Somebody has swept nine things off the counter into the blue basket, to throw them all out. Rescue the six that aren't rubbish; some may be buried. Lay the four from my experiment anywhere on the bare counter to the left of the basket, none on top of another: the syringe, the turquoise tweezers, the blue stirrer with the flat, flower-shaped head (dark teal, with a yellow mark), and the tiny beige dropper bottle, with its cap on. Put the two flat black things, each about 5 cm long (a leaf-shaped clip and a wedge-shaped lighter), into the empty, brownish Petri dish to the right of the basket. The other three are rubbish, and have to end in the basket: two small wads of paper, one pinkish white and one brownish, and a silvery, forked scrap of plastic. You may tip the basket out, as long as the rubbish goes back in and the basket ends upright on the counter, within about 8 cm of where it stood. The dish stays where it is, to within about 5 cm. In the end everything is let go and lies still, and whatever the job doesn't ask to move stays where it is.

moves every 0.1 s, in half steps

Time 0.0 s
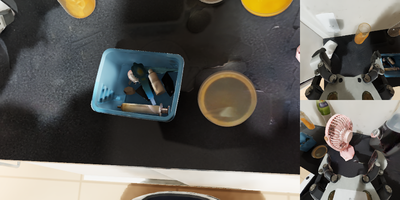C569 R560633293470528591595504530121e536641176 L390622332518556581598499479120e338634235

L530514485492520512494
L560530469482540525494
L569534466479546532487e467444555
L569530468481546532487e471436564
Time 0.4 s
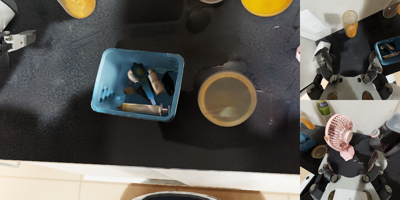C569 R560633293470528591595504530121e536641176 L402628326528569567588510453108e335627243

L566530468481546532487
L569532468481546530487
L567532468481546532487e492410581
L564532469482546534487e503400585
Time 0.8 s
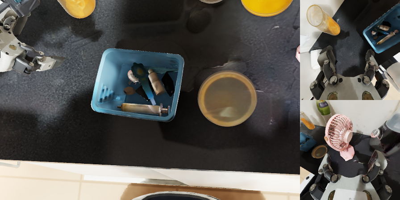C569 R560633293470528591595504530121e536641176 L417635318530584544563517425090e334614257

L562528471484546533487
L566528470483548531487
L570530470481548532487
L568530470481546532487e575414578
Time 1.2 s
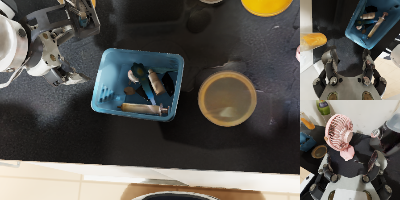C569 R560633293470528591595504530121e536641176 L431642310522595522530515406071e344598273

L566530470483546531487
L564530473483546531487
L568532470481546532487e618428550
L566532472484546533487e631426540
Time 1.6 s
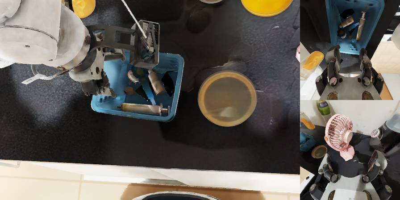C569 R560633293470528591595504530121e536641176 L445649302505600502494503400052e363585285

L537518490491526520487
L511504502499506506492
L499500506
hold
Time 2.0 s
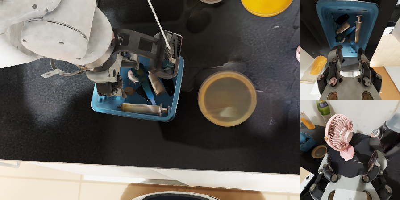C569 R560633293470528591595504530121e536641176 L448650302500600500486500401042e372581287

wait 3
L495510497475502498494
L493522493451502496494
L491532497447498497487e529498503
L491536495453498500487e541488505
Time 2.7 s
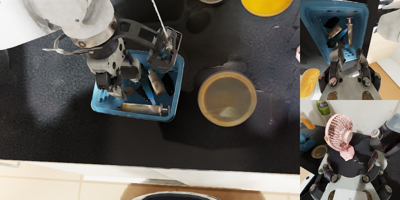C569 R560633293470528591595504530121e536641176 L448654299502595468484469406030e375582287

L493548493476498502489
L494560489496498503495
L498552476
L498540478e508490501
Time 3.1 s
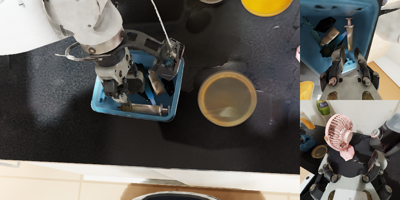C569 R560633293470528591595504530121e536641176 L447664296502593462485463408023e378584287

L500532486e513478502
L494526491
L497518492
L499514492
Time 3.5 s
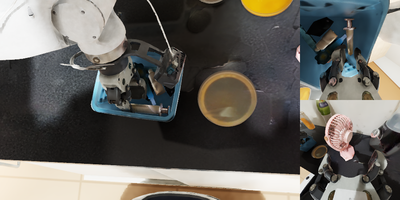C569 R560633293470528591595504530121e536641176 L447669295502593463485463408023e380581287

L502510498e514482500
L502504502e518476501
L497504509
L499512506
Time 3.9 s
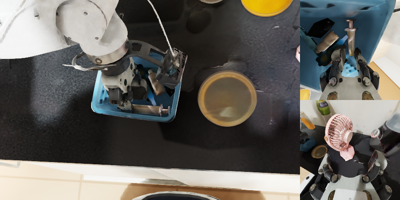C569 R560633293470528591595504530121e536641176 L447670295502593462485463408023e382579287

L500510500
L498508498
L496508499
L496508499
L496508499
L496508499
L496508499
L496508499
L496508499
L496508499
L496508499
L496508499
L496508499
L497504496507502505500
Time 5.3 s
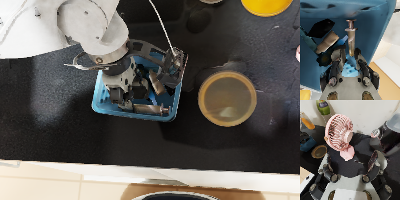C569 R560633293470528591595504530121e536641176 L448670295502593463484464408023e382579287

L499500496516504509500
L499506494518506511500
L501512492516506509500
L501510492509502507500e516482499
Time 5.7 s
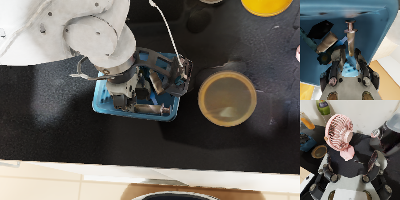C569 R560633293470528591595504530121e536641176 L448670295495596474484473405023e384576287

L497510494e510488498
L496504499
L496502499
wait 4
L500502500500500500495
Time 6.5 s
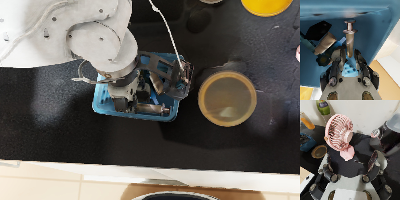C569 R560633293470528591595504530121e536641176 L448671294494597475484474405021e385575287

L500502500500500500495
L500500500500500500492
L502498500500500498492
L502498500500500498493
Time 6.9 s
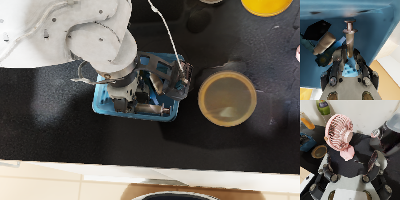C569 R560633293470528591595504530121e536641176 L448671294494597475484474405017e385575287

L502500502500500500495
L502500500500500500506
L502486502
L501474506
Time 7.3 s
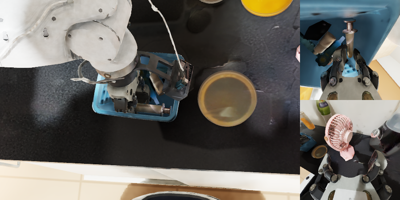C569 R560633293470528591595504530121e536641176 L448670294494596474484474405017e385574287

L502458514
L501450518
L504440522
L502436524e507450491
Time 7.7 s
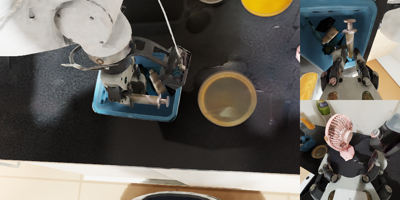C569 R560633293470528591595504530121e536641176 L448660296494596473484473405017e385569286

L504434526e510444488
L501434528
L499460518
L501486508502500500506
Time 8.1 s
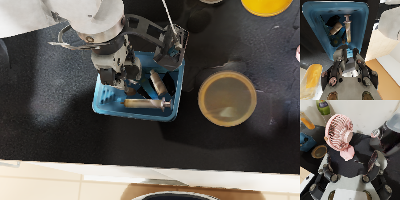C569 R560633293470528591595504530121e536641176 L449650300494597474484474405012e386562285

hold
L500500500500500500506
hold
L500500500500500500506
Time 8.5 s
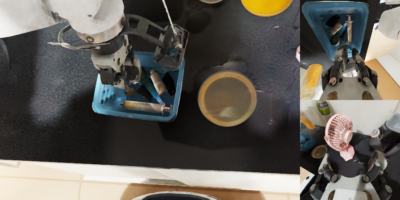C569 R560633293470528591595504530121e536641176 L449650300494597475484474405008e386562285

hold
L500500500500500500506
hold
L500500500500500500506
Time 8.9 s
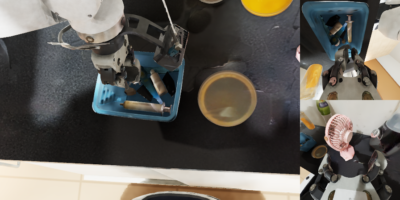C569 R560633293470528591595504530121e536641176 L449650300494597475484474405004e386562285

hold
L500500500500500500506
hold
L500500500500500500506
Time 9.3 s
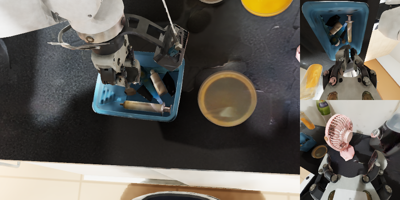C569 R560633293470528591595504530121e536641176 L449650300494597475484474405000e385562285

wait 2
L499518494504500489519
L500534486509502480519
L497548480505502485517
L498556478501500494506
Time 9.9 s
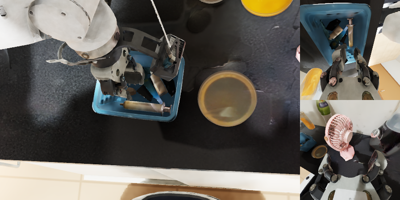C569 R560633293470528591595504530121e536641176 L449657298504598479481481404021e380564285

L499558482
L500554486
L500542488
L501532492
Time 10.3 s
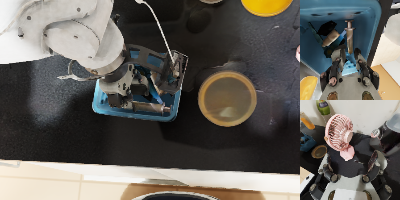C569 R560633293470528591595504530121e536641176 L449666296504598479481480404022e380568286

L501528494
L501528494
L501522494
L501516496e496518503
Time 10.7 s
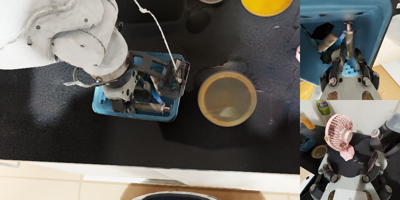C569 R560633293470528591595504530121e536641176 L449671295504598479481480404022e381571287

L500508500e496514503
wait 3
L500504500
L500504500
L500504500500500500494
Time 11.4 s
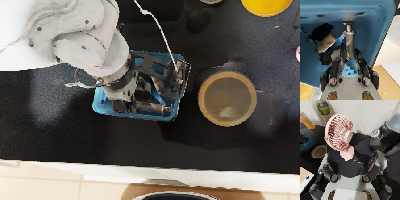C569 R560633293470528591595504530121e536641176 L450671295504598479481480404021e381572287

L500504500500500500494
L500504498500500500489
L500504498500500500490
L500502498500500500491
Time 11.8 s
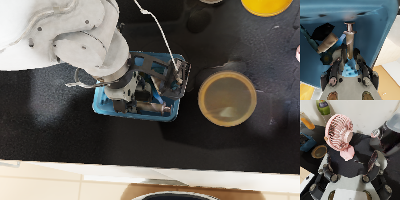C569 R560633293470528591595504530121e536641176 L449672295504598479481480404017e381573287

L500502498500500500494
L500502498500500500504
hold
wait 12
L500492498
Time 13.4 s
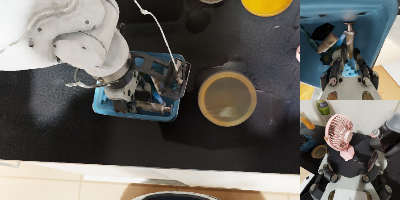C569 R560633293470528591595504530121e536641176 L449672295504598479481480404017e380572287

L498482498
L498466502
L499456508
L500442510
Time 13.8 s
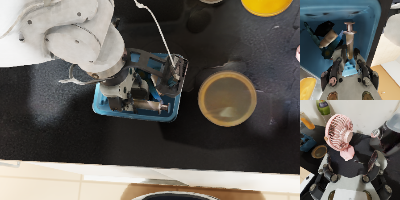C569 R560633293470528591595504530121e536641176 L449666295504598479481480404017e379569286

L498430511
L498424513
L496422511e482468491
L497452509e487484494
